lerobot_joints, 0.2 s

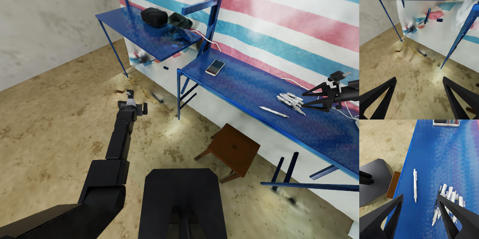R joints -53 61 40 -36 26 85 -43, 532 -561 122, 34 54 -77, 85 -52 1, 74. L joints 7 -8 0 84 0 0 -33, 613 272 -8, 84 9 -54, 1 -99 -14, 99. Torso joints 69. Base. Camera 218 24 511, 48 -1 -87, -1 -100 1
{"right_j1.pos": -52.7, "right_j2.pos": 60.6, "right_j3.pos": 39.5, "right_j4.pos": -36.0, "right_j5.pos": 26.5, "right_j6.pos": 84.8, "right_j7.pos": -42.7, "right_grip.pos": 74, "left_j1.pos": 6.5, "left_j2.pos": -8.5, "left_j3.pos": -0.1, "left_j4.pos": 83.8, "left_j5.pos": 0.2, "left_j6.pos": -0.4, "left_j7.pos": -33.2, "left_grip.pos": 99, "t1.pos": 69.4, "forward.pos": 0.0, "left.pos": 0.0, "turn_left.pos": 0.0}

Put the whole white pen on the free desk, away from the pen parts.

{"right_j1.pos": -51.8, "right_j2.pos": 59.6, "right_j3.pos": 37.5, "right_j4.pos": -35.5, "right_j5.pos": 29.6, "right_j6.pos": 84.7, "right_j7.pos": -44.4, "right_grip.pos": 73, "left_j1.pos": 6.5, "left_j2.pos": -8.4, "left_j3.pos": 0.1, "left_j4.pos": 82.8, "left_j5.pos": 0.0, "left_j6.pos": -0.5, "left_j7.pos": -32.4, "left_grip.pos": 99, "t1.pos": 72.4, "forward.pos": 0.0, "left.pos": 0.0, "turn_left.pos": 0.0}
